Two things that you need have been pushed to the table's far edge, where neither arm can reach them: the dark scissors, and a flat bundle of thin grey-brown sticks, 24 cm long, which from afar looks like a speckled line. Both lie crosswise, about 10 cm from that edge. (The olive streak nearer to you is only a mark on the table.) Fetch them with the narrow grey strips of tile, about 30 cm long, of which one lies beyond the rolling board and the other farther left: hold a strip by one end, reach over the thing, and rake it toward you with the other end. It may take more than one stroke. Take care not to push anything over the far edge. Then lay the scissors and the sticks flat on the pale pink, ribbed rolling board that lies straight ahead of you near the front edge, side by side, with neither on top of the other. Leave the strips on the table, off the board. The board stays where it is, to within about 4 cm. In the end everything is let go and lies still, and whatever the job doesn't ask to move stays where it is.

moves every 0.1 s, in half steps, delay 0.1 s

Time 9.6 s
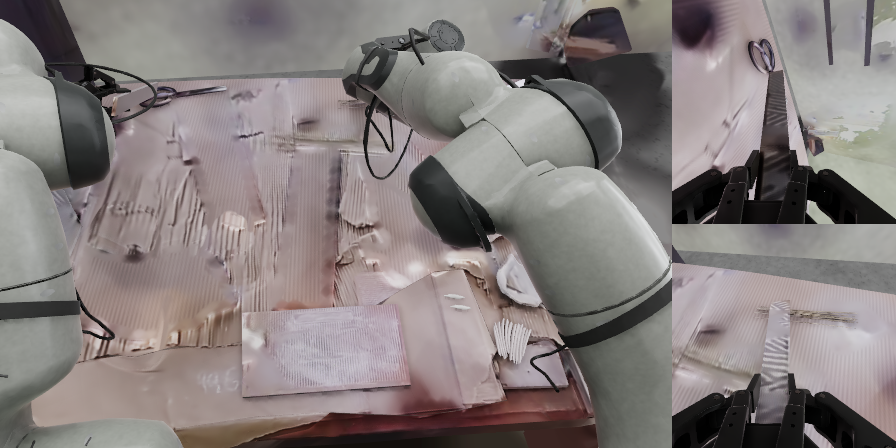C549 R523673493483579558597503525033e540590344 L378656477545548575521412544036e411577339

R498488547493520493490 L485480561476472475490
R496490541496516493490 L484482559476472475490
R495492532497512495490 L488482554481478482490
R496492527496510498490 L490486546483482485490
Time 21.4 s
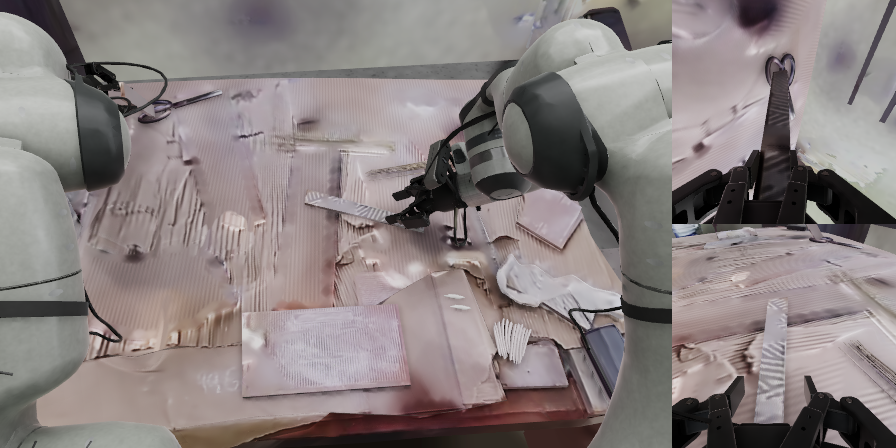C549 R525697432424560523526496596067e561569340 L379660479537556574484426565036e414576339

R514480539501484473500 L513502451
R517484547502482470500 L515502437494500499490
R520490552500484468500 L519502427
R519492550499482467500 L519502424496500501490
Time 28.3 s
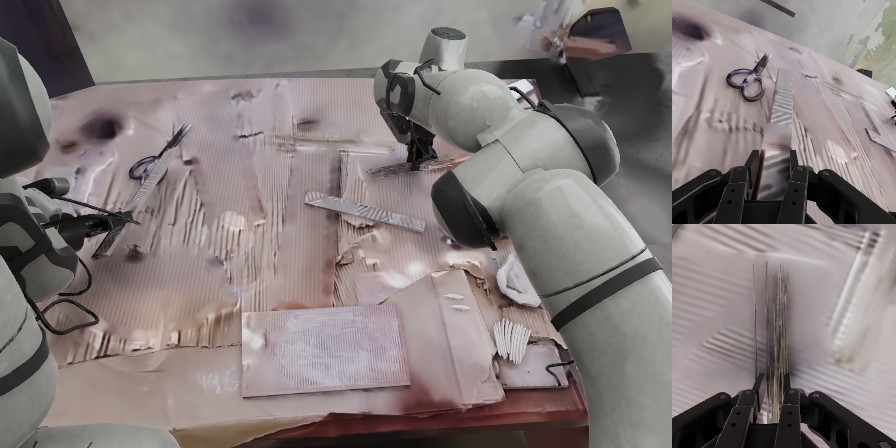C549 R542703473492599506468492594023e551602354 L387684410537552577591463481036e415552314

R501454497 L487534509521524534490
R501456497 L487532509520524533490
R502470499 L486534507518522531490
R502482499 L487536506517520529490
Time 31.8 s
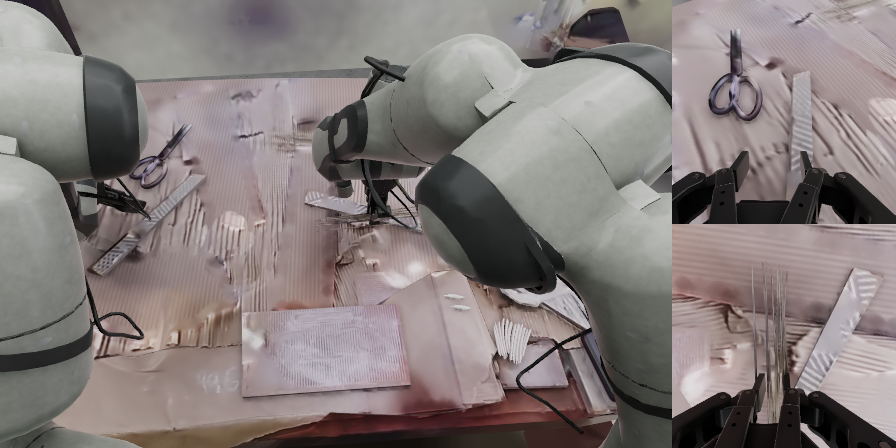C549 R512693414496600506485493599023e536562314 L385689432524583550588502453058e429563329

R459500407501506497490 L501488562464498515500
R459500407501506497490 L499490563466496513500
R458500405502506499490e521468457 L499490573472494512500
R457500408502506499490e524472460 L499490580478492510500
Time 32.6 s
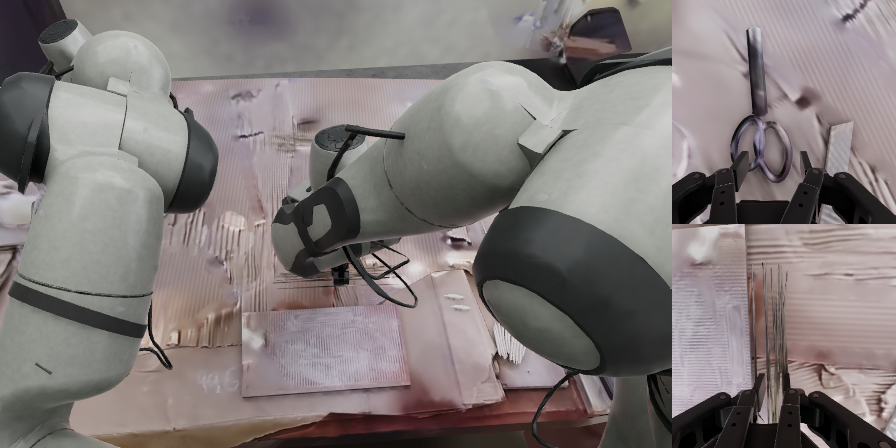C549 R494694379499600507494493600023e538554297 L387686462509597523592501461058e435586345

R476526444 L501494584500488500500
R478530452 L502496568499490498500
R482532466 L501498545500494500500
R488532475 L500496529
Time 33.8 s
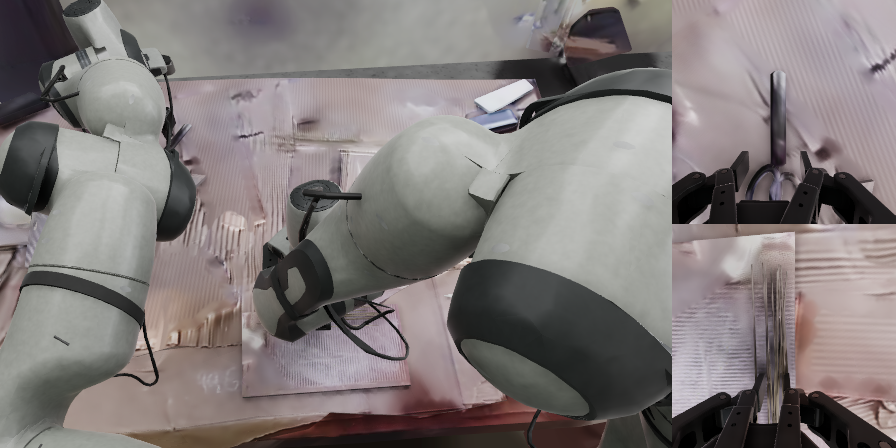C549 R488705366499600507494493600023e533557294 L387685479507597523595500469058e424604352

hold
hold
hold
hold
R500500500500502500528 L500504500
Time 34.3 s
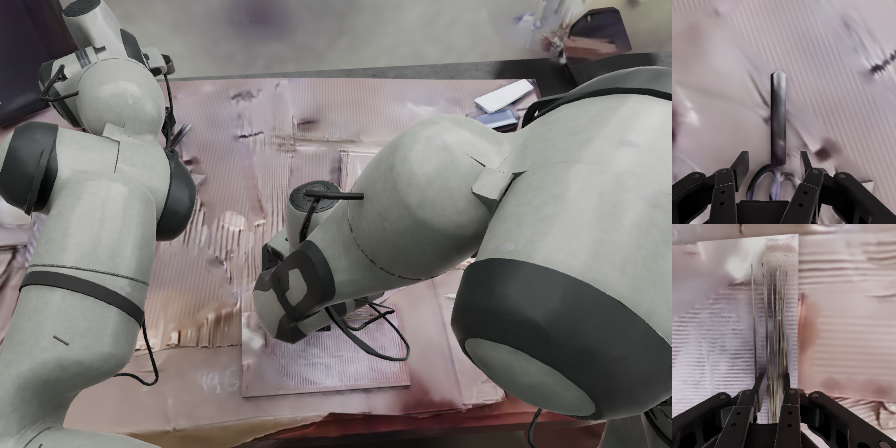C549 R488705365499600507494493600023e533556294 L387685480507597523595501469058e424604352

R500500500500502500528 L500510500
R500500500500500500528 L499520503
R500500500500500500519 L499528503
R501492502500500500509 L501538504
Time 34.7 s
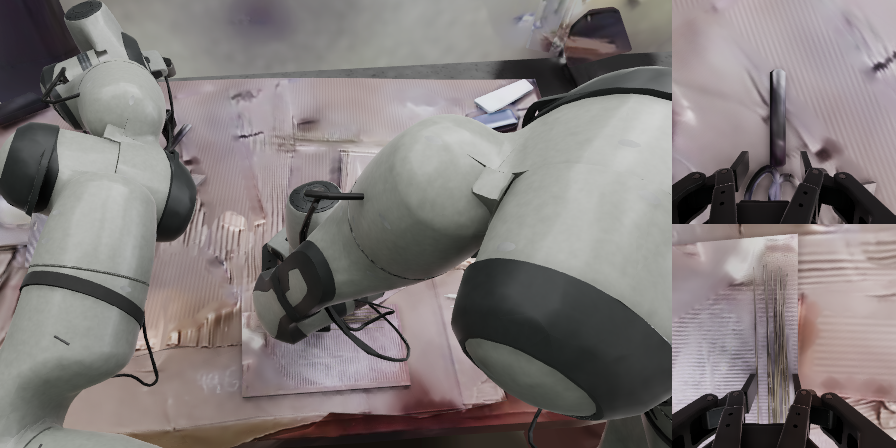C549 R488705365499600507494493600047e533556294 L387688479507597523595500469058e424605353

R501486502 L501542504
R506468508 L499540506
R511458512 L499536506
R523450530500500500519 L501524504
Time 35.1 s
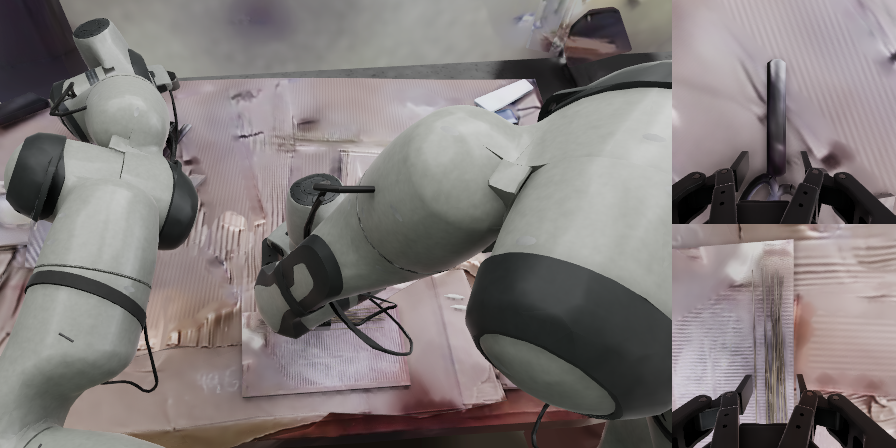C549 R488700367499600508494492600051e537554294 L387697480507597523595501469058e423610353

R533450543500500500519 L502518503
R548458564499500498517 L501510502
R553466575499500498507 L499506503
R556472587 L499504503500498500460
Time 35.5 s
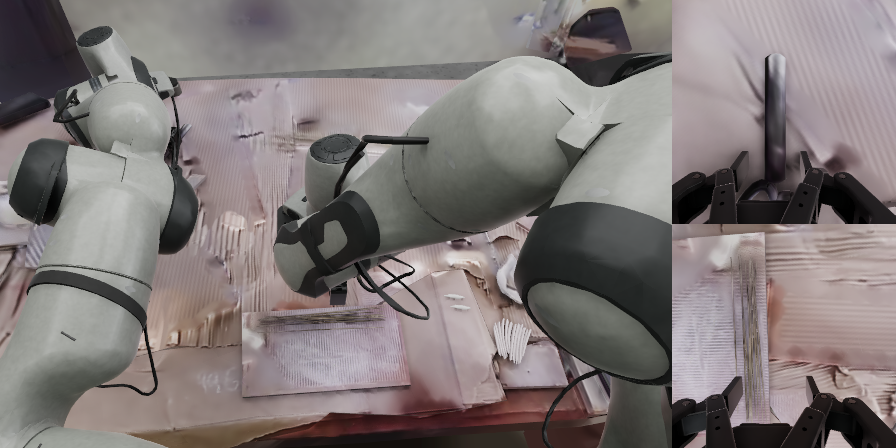C549 R497690380499600508494492600070e543551297 L387699480507597523595501469058e423612354

R555474586 L499502503500500500460
R554476584 L501502502500500500460
R555476586e510506539 L500500500500500500460
R552476585e511508541 L500502500500500500466
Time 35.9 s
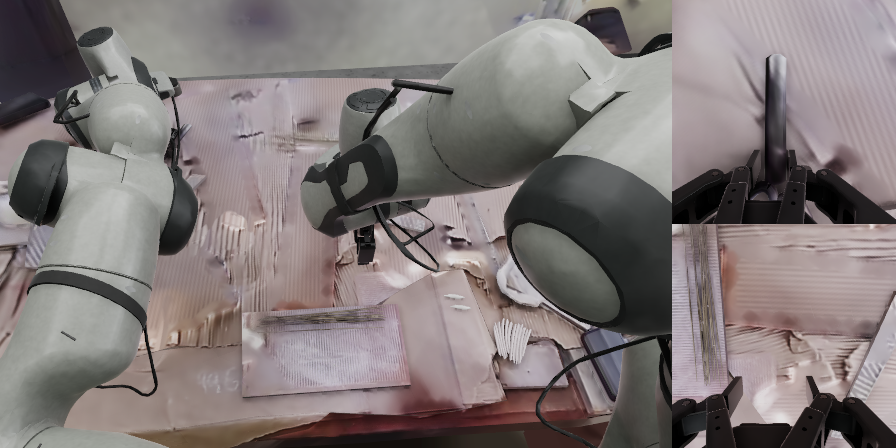C549 R508686395499600508494492599070e545551302 L388699480507597523595501470029e422612354

R554474587 L499502498500500500476
R552474585 L500502500500500500476
R550478585 L500502500500500500476
R552478585 L500496500
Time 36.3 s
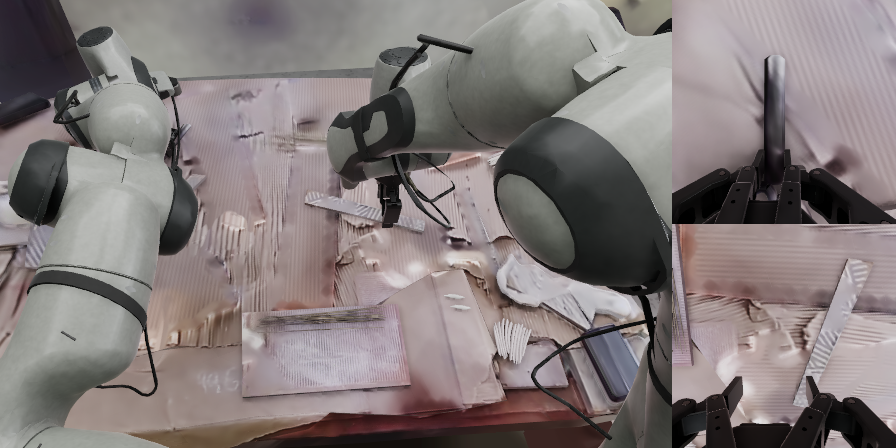C549 R522679416499600508494492599070e547554311 L388699480507597523595500470024e423612354

R551476584 L500488500
R541480571 L500470500
R532486558 L500454500
R518492538 L502446499
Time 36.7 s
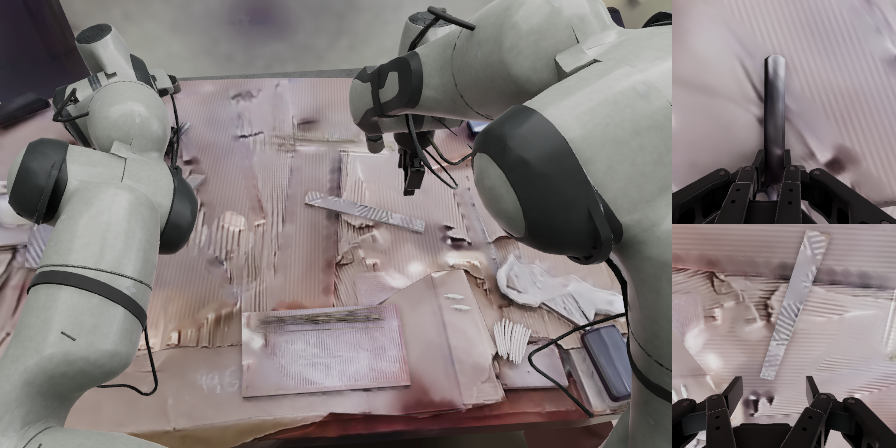C549 R531675429499600508494492600070e546557317 L387697480507597523595501470024e423611353

R511496524 L501452497
R501498509 L502466499
R498502504 L502474499
R496502501 L502486499
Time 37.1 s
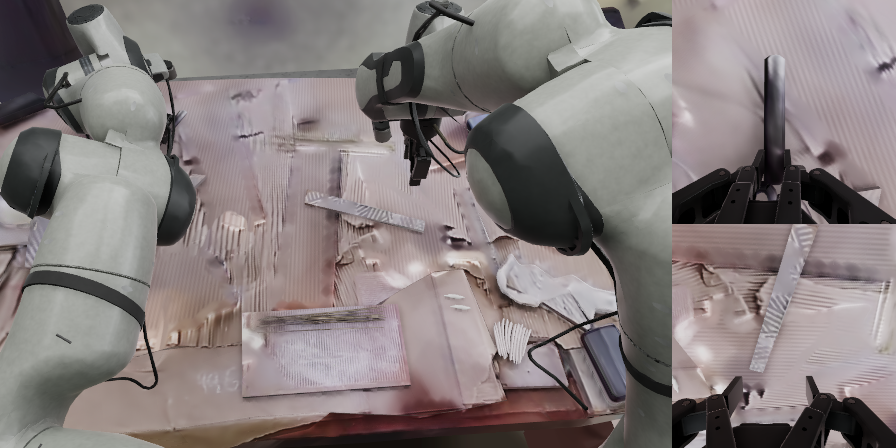C549 R534674433499600508494492600070e546559320 L387689480507597523595500469024e423607353

L500492500
L500496500
L500494500
L500494500
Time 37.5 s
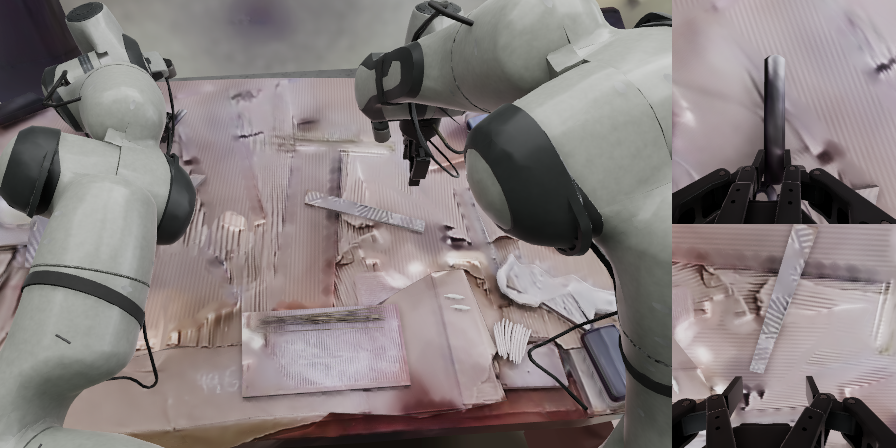C549 R533674433499600508494492600070e546559320 L387688480507597523595500469024e423606353

L500494500
L500496500
L502498499
hold
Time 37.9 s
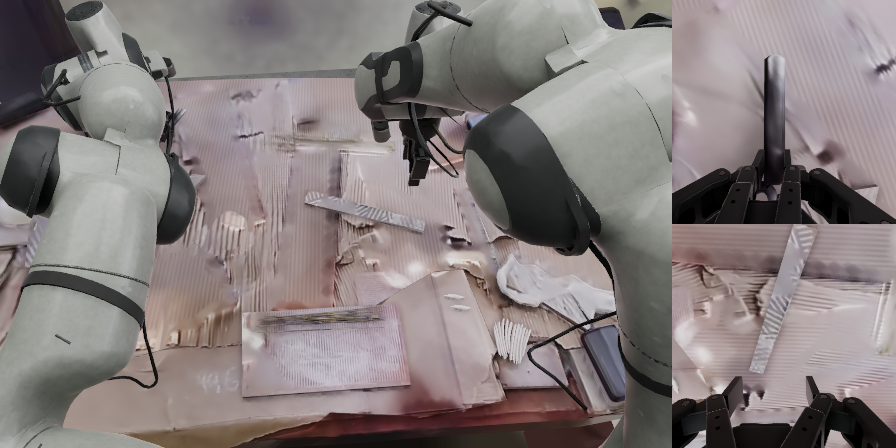C549 R533674434499600508494492600070e546559320 L387687480507597523595501470024e423606353

hold
hold
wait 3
L507500493500504500490
L513500484
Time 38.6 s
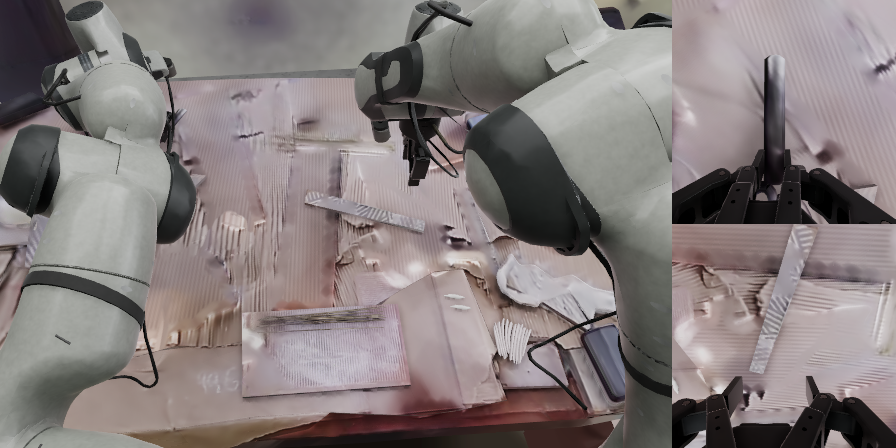C549 R533674434499600508494492600070e546559320 L388687480507597523595500469024e424605352

L529502461501510502490
L541502443501518502490
L559504419501522502490
L564504409501524502490
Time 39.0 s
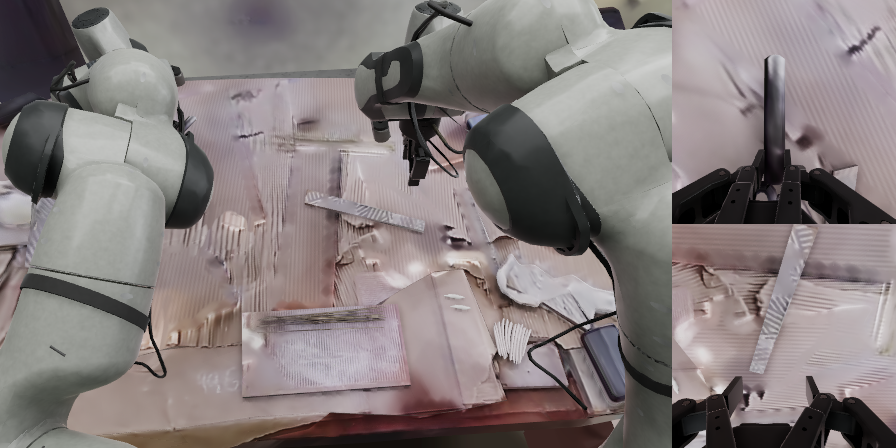C549 R533674434499600508494492600070e546559320 L395688471508597522591501460024e433593349

L565506403501526502490
L565504403501526502490
L563502407501526502490e516418441
L565502406501526502490e505424439
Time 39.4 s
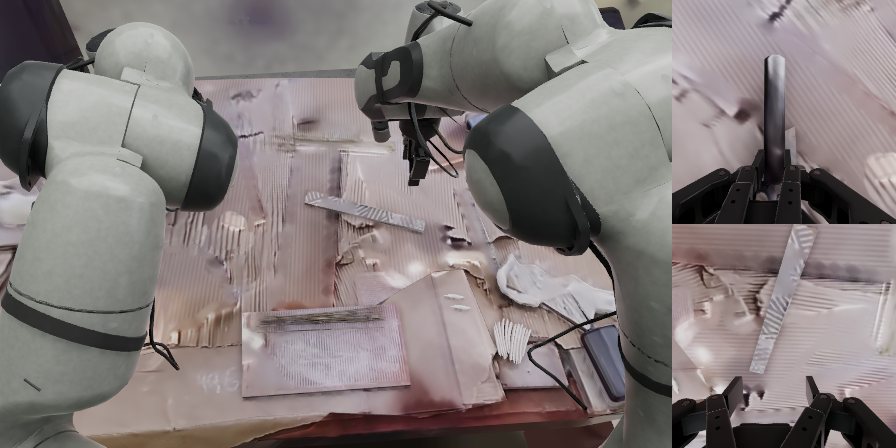C549 R533674434499600508494492600070e546559320 L411689450512597520580502440024e443574337

L561504408501526502490
L560504407501526502490
L564504409504526502490
L563502407504526502490
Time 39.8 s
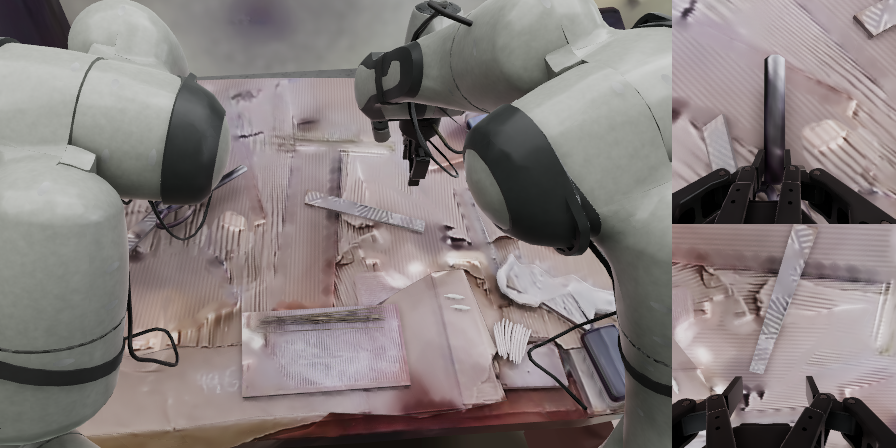C549 R533674434499600507494492600070e546559320 L426690430515597518566504425024e444561325

L560504407501526502490
L561504408501524502490
L563502412501524502490
L561504408501526502490
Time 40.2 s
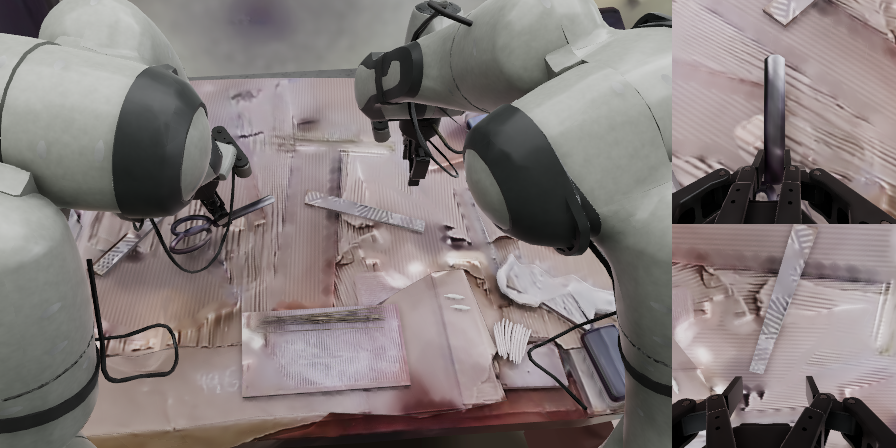C549 R533674434499600507494492600070e546559320 L438691413517597516552505415024e444553314

L560502409501526502490e474468447
L561502411501524502490e475472449
L561502408502524503490
L562504410501524502490
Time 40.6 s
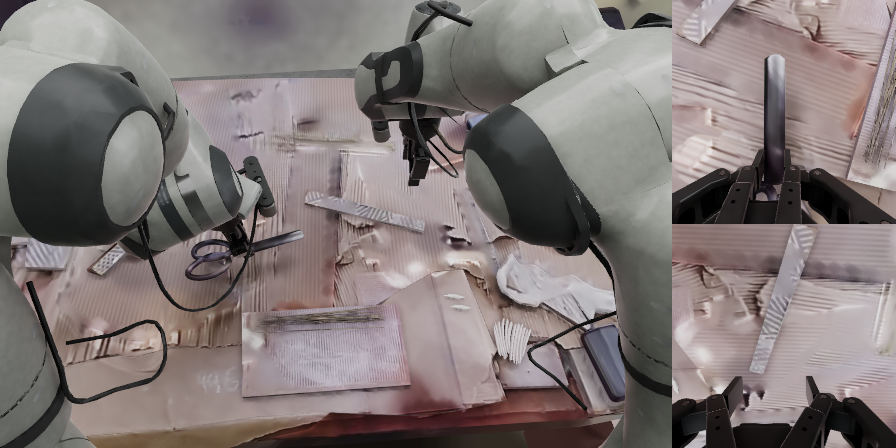C549 R533674434499600507494492600070e546559320 L452692394519597512533506406024e440547303

L563504412501526502490
L561504411501526502490
L562504413501524502490
L562506410501524502490
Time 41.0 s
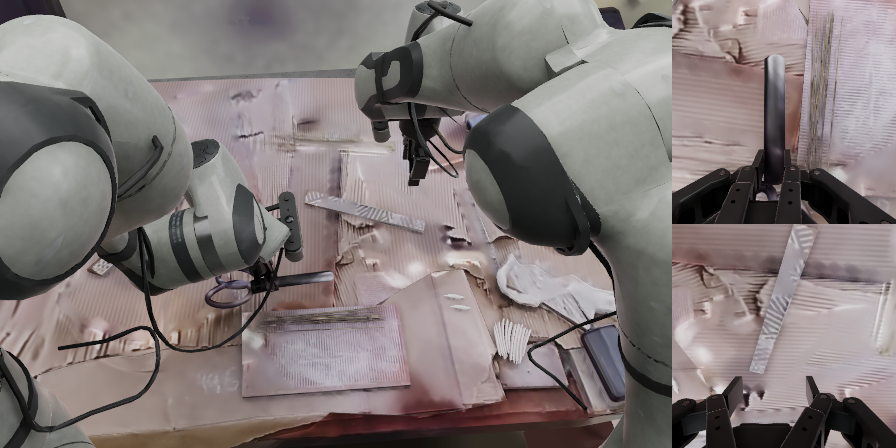C549 R533674434499600507494492600070e546559320 L468693372519598508510507401024e438543293

L561508415501522502490
L558510418501518502490
L555518424500512500490
L552522431502506499490
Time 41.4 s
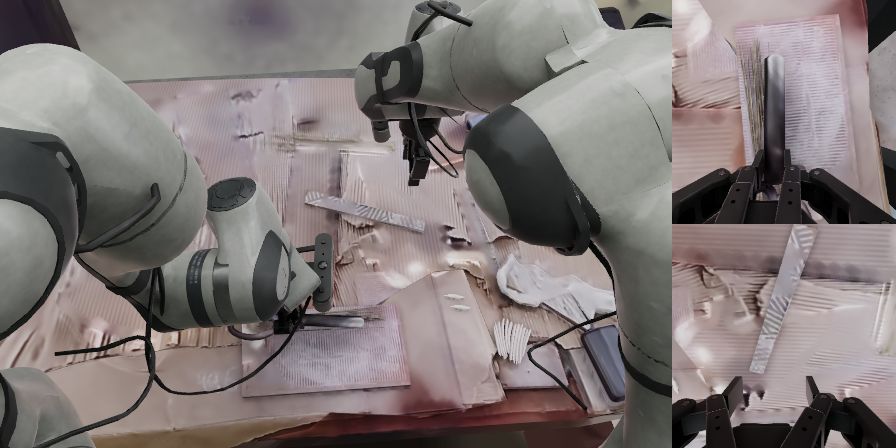C549 R533674434499600507494492600070e546559320 L479695356519598506496507400024e438542288

L542530445
L535536452
L525536469
L523532480
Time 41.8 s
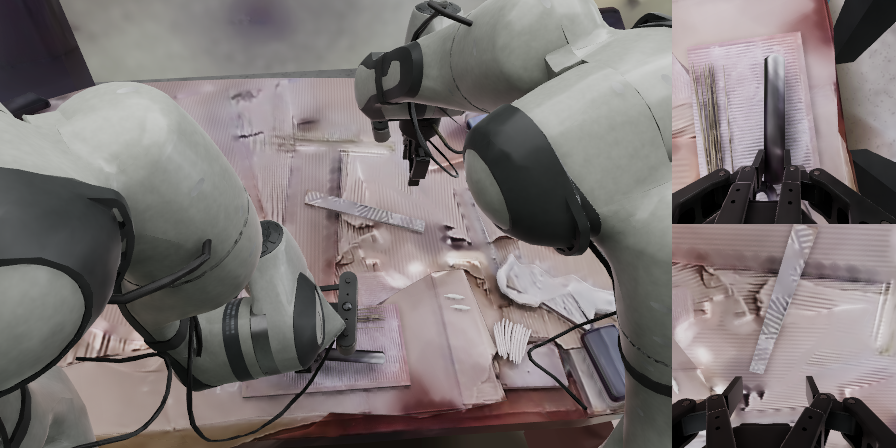C549 R533674434499600507494492600070e546559320 L488701344520598506494507400024e446543288

L512526492
L506524498
L501514504
L501510504
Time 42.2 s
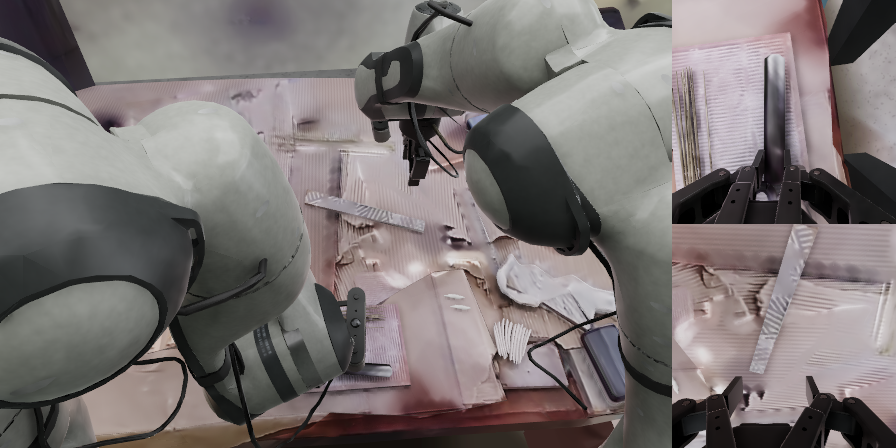C549 R533674434499600507494492600070e546559320 L490706341520598506494508400024e453546290

L501504502
hold
L499502503
L499502506
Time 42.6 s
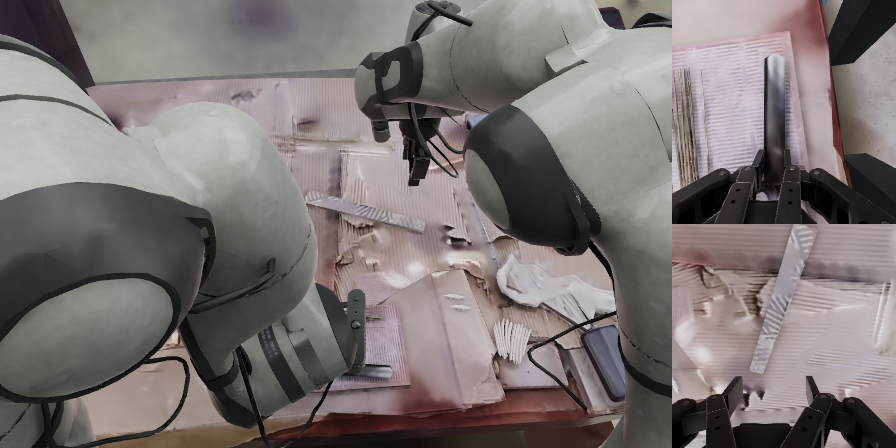C549 R533674434499600507494492600070e546559320 L490706341520598506494508400024e454547291

L498502504
hold
hold
hold
hold
